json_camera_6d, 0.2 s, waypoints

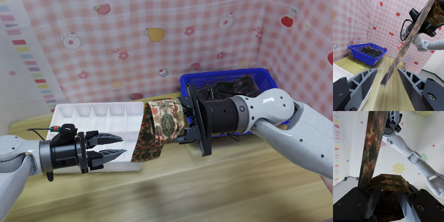R -18 21 492, -95 9 -30, 19 93 -32, 29. L -123 91 678, 95 -10 31, 32 48 -82, 49. Camera 800, 0 -63 -78
{"right": {"position": [-0.018, 0.021, 0.492], "rotation": [-0.250, 0.364, 0.897, 0.194, 0.927, -0.322], "gripper": 0.029}, "left": {"position": [-0.123, 0.091, 0.678], "rotation": [0.068, -0.870, -0.488, 0.317, 0.482, -0.817], "gripper": 0.049}}

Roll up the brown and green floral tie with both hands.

{"right": {"position": [-0.018, 0.021, 0.492], "rotation": [-0.250, 0.363, 0.898, 0.193, 0.927, -0.321], "gripper": 0.034}, "left": {"position": [-0.122, 0.116, 0.683], "rotation": [0.095, -0.823, -0.561, 0.296, 0.561, -0.773], "gripper": 0.050}}
